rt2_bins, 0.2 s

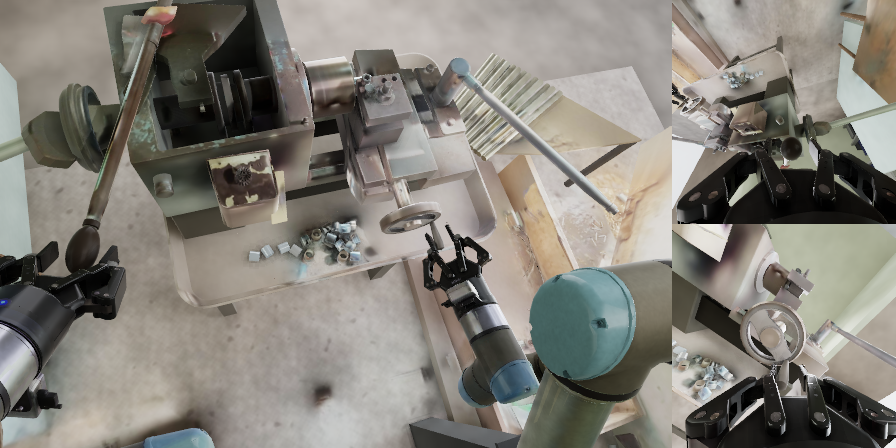R 495 -194 929, 96 -1 -28, 16 -82 55, 38. L 510 369 1227, 66 -23 -71, 33 94 0, 63. Camera 315 190 1795, 27 -20 -94, -26 -96 13

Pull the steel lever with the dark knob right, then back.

0 128 127 137 100 129 136 148 128 128 128 128 128 128 74
